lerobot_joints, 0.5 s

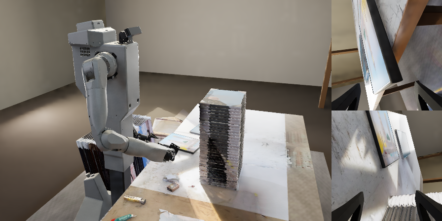R joints -20 -28 65 76 53 43 2, 387 113 162, -10 94 -32, 34 33 88, 64. L joints -48 18 -3 -76 -46 11 -44, 104 449 30, 82 44 -35, -31 -17 -94, 66. Camera 984 -1643 1142, -33 88 -34, 94 35 0
{"right_j1.pos": -20.0, "right_j2.pos": -27.8, "right_j3.pos": 65.3, "right_j4.pos": 75.8, "right_j5.pos": 52.9, "right_j6.pos": 43.3, "right_j7.pos": 1.9, "right_grip.pos": 72, "left_j1.pos": -47.5, "left_j2.pos": 18.1, "left_j3.pos": -3.1, "left_j4.pos": -76.1, "left_j5.pos": -46.5, "left_j6.pos": 11.3, "left_j7.pos": -43.7, "left_grip.pos": 73}

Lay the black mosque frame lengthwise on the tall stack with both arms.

{"right_j1.pos": -20.0, "right_j2.pos": -27.8, "right_j3.pos": 65.3, "right_j4.pos": 75.8, "right_j5.pos": 52.9, "right_j6.pos": 43.3, "right_j7.pos": 1.9, "right_grip.pos": 72, "left_j1.pos": -43.9, "left_j2.pos": 18.4, "left_j3.pos": -1.9, "left_j4.pos": -72.6, "left_j5.pos": -47.6, "left_j6.pos": 9.5, "left_j7.pos": -42.6, "left_grip.pos": 73}
